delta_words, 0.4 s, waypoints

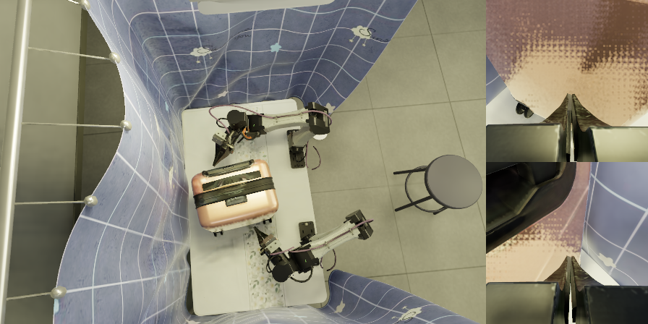R -129 1238 310, -54 5 -84, -84 1 54, 0. L 33 1242 48, -61 5 79, 79 -2 61, 0. Camera 1528, -1 97 25, 100 1 0

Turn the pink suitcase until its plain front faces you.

R right 5 up 1 near 6 tipnear 1 ccw 2 L right 6 up 5 away 4 cw 2 tipleft 1
